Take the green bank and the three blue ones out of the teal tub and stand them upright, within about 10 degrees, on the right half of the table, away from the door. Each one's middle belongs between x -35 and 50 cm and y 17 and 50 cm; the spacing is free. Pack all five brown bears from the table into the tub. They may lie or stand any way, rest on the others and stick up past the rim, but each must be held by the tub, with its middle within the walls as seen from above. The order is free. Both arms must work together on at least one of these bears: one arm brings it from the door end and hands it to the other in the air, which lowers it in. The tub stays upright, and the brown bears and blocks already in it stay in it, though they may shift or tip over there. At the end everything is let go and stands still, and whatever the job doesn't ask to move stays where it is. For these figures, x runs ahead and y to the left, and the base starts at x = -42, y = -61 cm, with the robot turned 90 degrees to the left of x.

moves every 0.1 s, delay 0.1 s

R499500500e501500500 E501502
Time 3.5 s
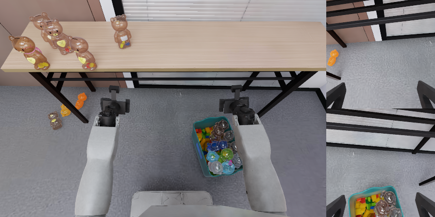C561 R586681358510562578599485499089e576649207 L440680356494561579599513498089e448649205 E500562

R495501500500500501500e500500500
R492501501500499501500e503500500
R488501502501497502500e506499500
R485502502501497503500e510499500
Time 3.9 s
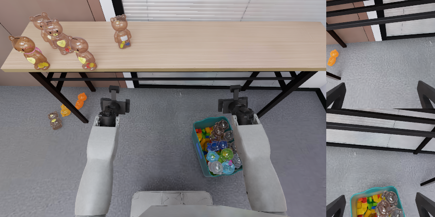C561 R584681358508562578599486501089e577649207 L440680356494561579599513498089e448649205 E500562

R483502501501496503500e512499500
R480503501501495503500e515498500
R478504500501495504500e517498500
R477506498500495504500e519497501
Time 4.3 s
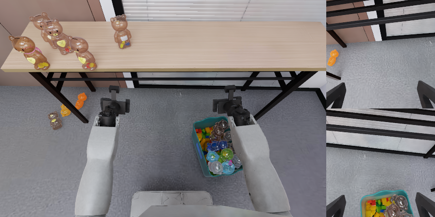C561 R577681358500560580599491507089e581648206 L440680356494561579599513498089e448649205 E500562

R477508496500495504500e520496501
R476509495500495504500e523495502
R475510493499494505500e524495502
R476513490498494505500e526494503
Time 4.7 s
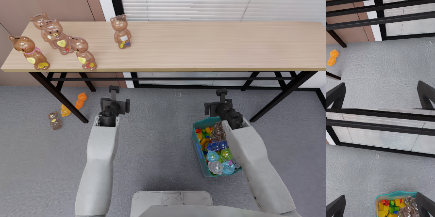C561 R563684355487560579599499516089e591646206 L440680356494561579599513498089e448649205 E500562

R479516486497495505500e527492502
R481519482496496505500e529491502
R484522478495496505500e529490501
R487525474493497504500e530489502
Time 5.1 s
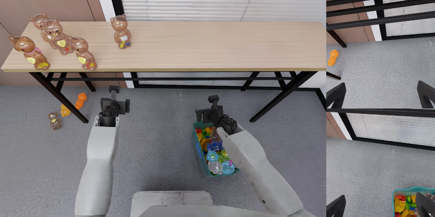C561 R552691348475562575597510524089e602643206 L440680356494561579599513498089e448649205 E500562

R492528471492498504500e531487502
R495530468492498504500e531486501
R502533464491500503500e531485501
R507536460489501502500e531484500
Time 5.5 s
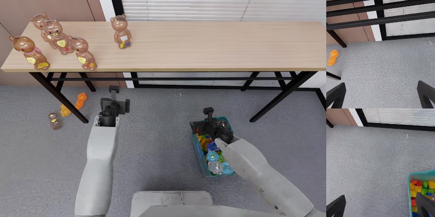C561 R546703334467568566594521526089e614638206 L440680356494561579599513498089e448649205 E500562

R512536457488501502500e531482501
R518536456488502501500e531481501
R524536454488504499500e530480500
R530535452487505498500e529479500
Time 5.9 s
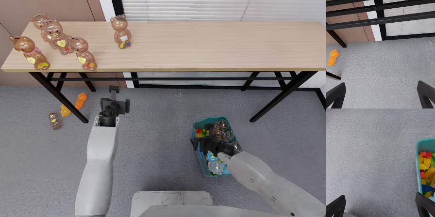C561 R548718313465577553594529520089e626631205 L440680356494561579599513498089e448649205 E500562

R533533449486505498500e528478500
R538532449487506497500e528478500
R543530449487507496500e526477500
R546527448487508495500e524477499
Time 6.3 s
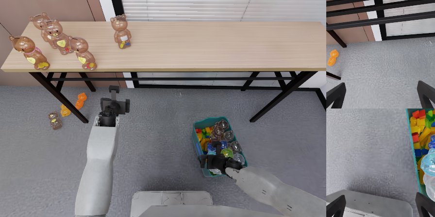C561 R560732290469587539595530507089e637622204 L440680356494561579599513498089e448649205 E500562

R547523449487508494500e523477499
R548520450488508494500e521478500
R549517452488508494500e520478500
R550514453489508493500e518479500
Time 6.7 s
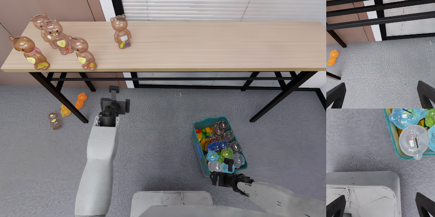C561 R577742266479595524597524491089e646613204 L440680356494561579599513498089e448649205 E500562

R548511456490508492500e516480500
R545508459491508493500e514481499
R541505463492507494500e512483499
R538503466492506494500e511484500
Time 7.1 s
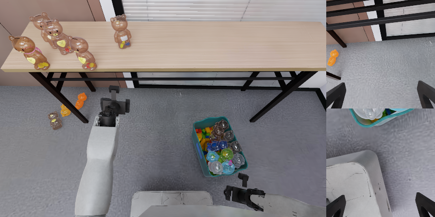C561 R594746246489599511596513477089e653605203 L440680356494561579599513498089e448649205 E500562

R535502471493506494500e509486500
R529501477495505494500e507489500
R522500483496504496500e505492500
R515500489497503497500e504494500
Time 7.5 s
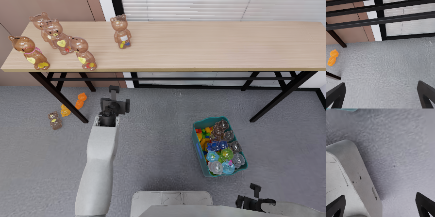C561 R607746233497600502595503469089e656599202 L440680356494561579599513498089e448649205 E500562

R509500494e502497501
R503501500e500500501
R500501502
R499501503
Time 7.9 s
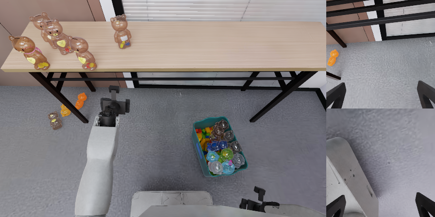C561 R611746230499600500595500467089e658598202 L440680356494561579599513498089e448649205 E500562

R498501503
R499501503
R498501502
R499501502
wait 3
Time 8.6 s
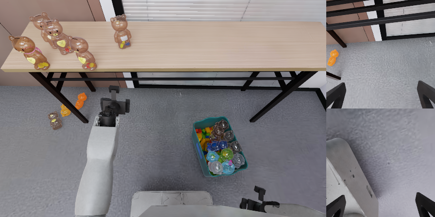C561 R611746230500600500594500467089e658598202 L440680356494561579599513498089e448649205 E500562

hold
L503500496 B505501502
L507501492 B509503505
L509501490500501500500 B514504506
L509502489 B517505506
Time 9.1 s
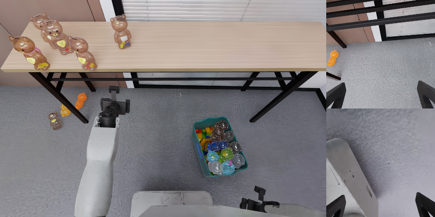C561 R611746231500600500594500467089e657598203 L440679356494560579599512498089e448649204 E500562

L509501489500502500500 B519505506
L508500490 B519506507
L509502489 B519506507
L509501489 B519506507
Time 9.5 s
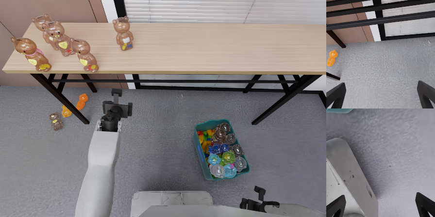C561 R611744235500600500595500468089e658596208 L443677355495561579599512497089e449646203 E500562

L510501489500501500500 B519506507
L510501489 B519506507
L509502489499502500500 B519506507
L508501489 B519506506
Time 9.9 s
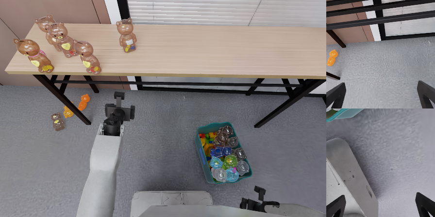C562 R614747237500600500594500467089e661599209 L450681354496561579599512495089e453649202 E500562

L508500490 B519506507
L508501489 B519506507
L509502489500501500500 B519506507
L510502488 B519506507
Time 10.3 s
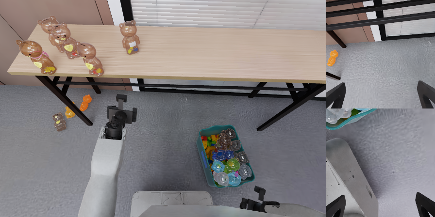C562 R614748234500600500594500467089e660600206 L453681347498561579599512494089e453650195 E500562

L509502488500502500500 B519506506
L509501489 B519506506
L508500489 B519505506
L508500489 B519505507
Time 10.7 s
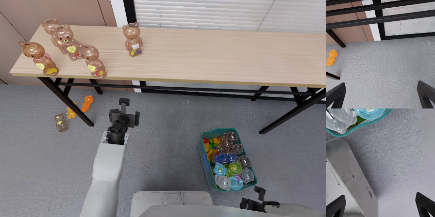C562 R614745237500600500595500468089e661597209 L456679345499561579599512492089e454647193 E500562

L508501489500501500500 B519505507
L509501489 B519506507
L508501489500501500500 B520506507
L508501489 B520506507
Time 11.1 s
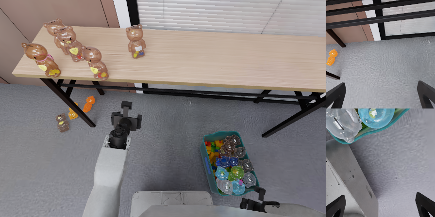C561 R614745235500600500594500466089e661596206 L461678341501561579599512490089e454645190 E500562

L509501489500502500500 B520506507
L509501489 B519506507
L508500489 B519506506
L507500488 B519506506
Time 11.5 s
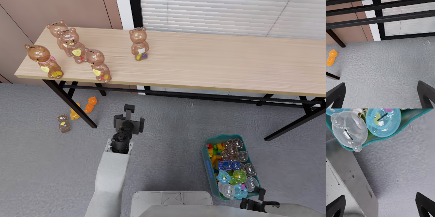C561 R611746238500600500595500468089e657597211 L458679338500561579599512490089e452645186 E500562

L508501488500501500500 B519506507
L509501489 B519506507
L508501489500502500500 B519506507
L507500489 B519506507
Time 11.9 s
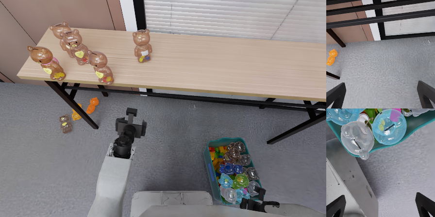C561 R614746238500600500595500468089e661597210 L465679335502561579599512488089e455644183 E500562

L508500489 B519506507
L508501488 B519505507
L508501488500501500500 B519505507
L508501488 B519505506
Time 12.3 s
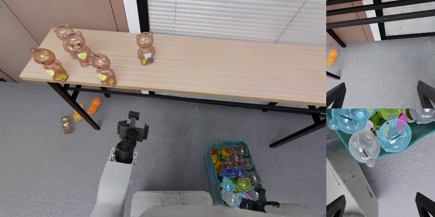C562 R611752238500600500595500468089e658604210 L466686331503561579598512487089e453649179 E500562

L508500489500502500500 B519506506
L507500489 B519506507
L507500489 B520506507
L507501488 B520506507
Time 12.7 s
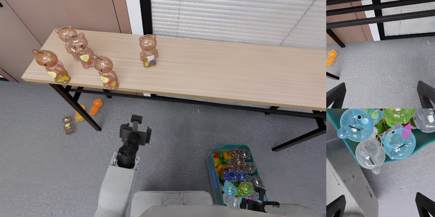C562 R615748235500600500595500468089e661600208 L472681323505561579598512485089e457644172 E500562

L507501488500501500500 B520506507
L508500488 B519506507
L508500488500502501500 B519506507
L507500488 B519506506
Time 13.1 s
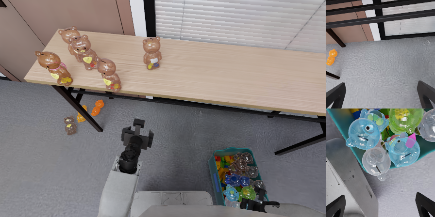C562 R610749234500600500594500467089e657600206 L471682320506561579598512483089e452643169 E500562

L507500489 B519505506
L506500489 B519505507
L507501488500501500500 B519505507
L507501488 B519506507
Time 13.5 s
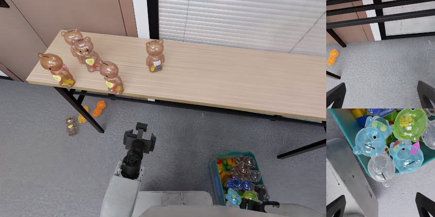C562 R611748234500600500594500467089e657599206 L474681315507561579598513482089e452640165 E500562

L506501488500502500500 B519506507
L504500493 B515505505
L501500497 B510503503
B506502501
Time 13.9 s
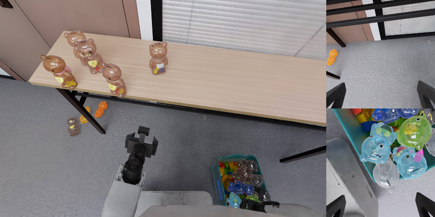C562 R614748232500600500594500467089e660599204 L479682310508561579597512480089e455639161 E500562

hold
hold
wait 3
R500507500e500507500 L500507499e501507500
R500514500e500514500 L500514499e501514500
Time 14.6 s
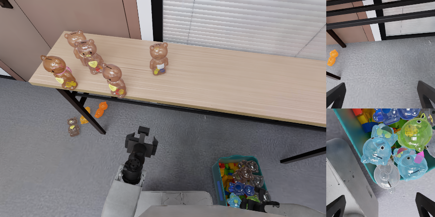C561 R616748235500600500595500467089e662599207 L481681312508561579597513481089e458639162 E500562

R500520500e500520500 L500521500e501520500
R500522500e500522500 L500522500e501522501
R500522500e500522500 L500522500e501522501
R500522500e500522500 L500523500e501523501
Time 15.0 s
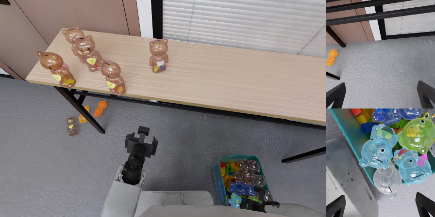C561 R616751238500600500594500466089e662602209 L482683316508560579597513480089e457642167 E500562

R500522500e500522500 L500523500e501523501
R500522500e500522500 L500523500e501523501
R500516499e500516500 L500517500e500516501
R500510500e500510500 L500511500e500510501
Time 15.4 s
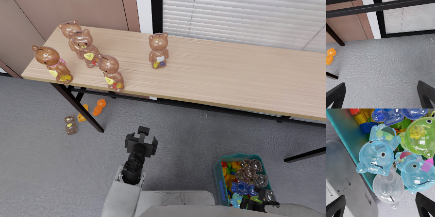C562 R612749236500600500594500466089e658600208 L478681315509560579597513480089e453639165 E500562

R500506500e500506500 L500506500e500506501
R500504500e500505500 L500504501e500505501
R499504500e500505500 L500504501e500506501
R498504500e501506500 L500504501e500507501
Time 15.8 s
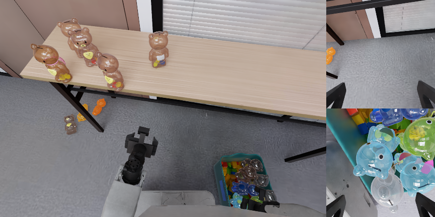C562 R615749235501600500595499468089e660600208 L478682312507560579597513481089e456640162 E500562

R499505500e501506500 L500505501e501507501
R498505500e500505500 L500504500e501506501
R499504500e501505500 L500503501e500506501
R499504500e501505500 L500503501e500507501
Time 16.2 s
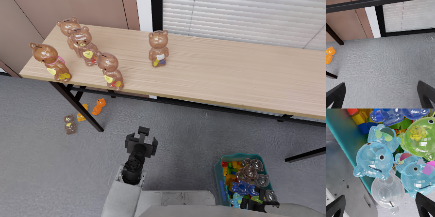C562 R614749235500600500595500468089e660600208 L478682312507560579597513481089e456640162 E500562

R500505500e501505500 L500505501e500507501
R499504501e500505500 L500504500e500505501
R499504501e500505500 L500504500e500506501
R500504500e501505500 L500504501e500507501
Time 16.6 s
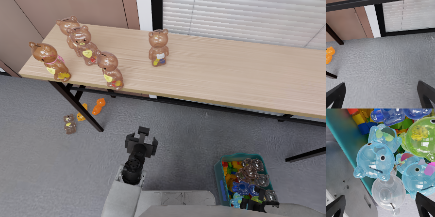C562 R614749235500600500595500468089e660600207 L479682311507560579597513481089e456639161 E500562

R500505499e501505500 L500505501e500506501
R499504500e500505500 L500504501e500505501
R499504501e500504500 L500503501e501505501
R500504500e501505500 L500503500e500506500
R499504500e501505500 L500504500e500507500
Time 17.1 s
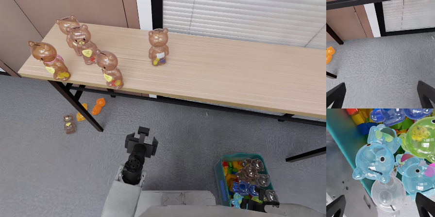C562 R614749235500600500595500468089e660600207 L479682311507560579597513481089e456639161 E500562

R500504500e501504500 L500504501e500506501
R499502500e500503500 L500502501e500503501
Re500502500 Le500502501
Re500502500 Le500502501
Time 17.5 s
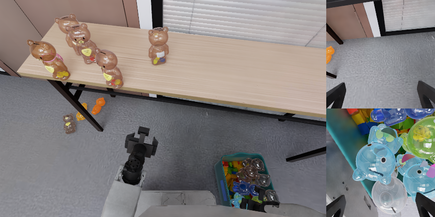C562 R612749236500600500595500468089e659601209 L477682312507560579597513482089e455640162 E500562

Re500502500 Le500502501
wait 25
R499513504
R499525509
R498535512
R492537513
R493534509
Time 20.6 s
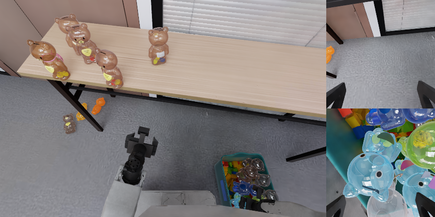C562 R614758238501600499595499467089e655607209 L477682312507560579597513482089e455640162 E500562

R496530505
R498524503
R499520502
R499512502
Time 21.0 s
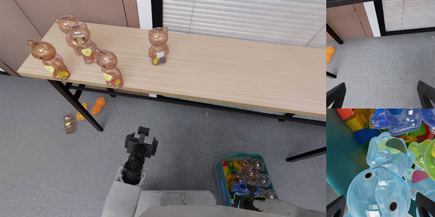C562 R612768240500600500594500467089e648615210 L477682312507560579597513482089e455640162 E500562

R500505502
R500502503500499500491
R500501503500499500491
R500501503500500500482
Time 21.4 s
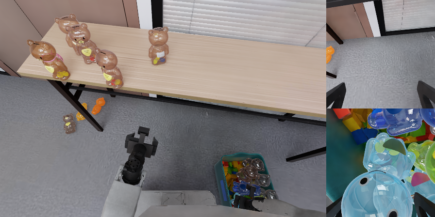C562 R613770240501600500594499467082e646617210 L477682312507560579597513482089e455640162 E500562

R500501503500500500482
R501501502500500500482
R500501502500500500491
R500501502500500500491
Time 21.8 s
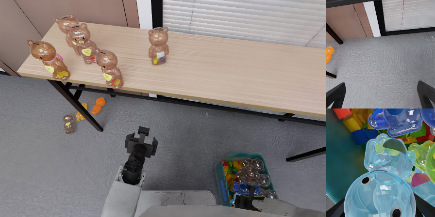C562 R613770240501600500595499468075e647617211 L477682312507560579597513482089e455640162 E500562

R500488501500500500491
R500474500
R500464499500496500490
R509461496499493498490
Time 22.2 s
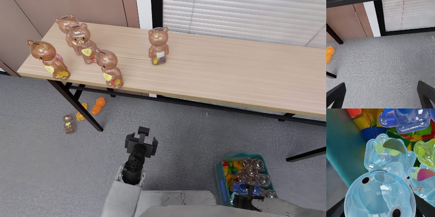C562 R609764241498600500595501469075e650613211 L477682312507560579597513482089e455640162 E500562

R510458497499482498490
R507456498499472498490
R504453502499468497490
R504451506499467497490
